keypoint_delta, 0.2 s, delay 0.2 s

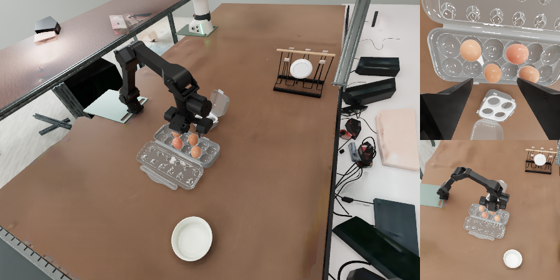R -138 572 546, -3 100 3, -88 -4 47, 80. Camera 651, -8 75 65, 99 11 0

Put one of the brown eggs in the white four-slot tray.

R504525499483501509516501492
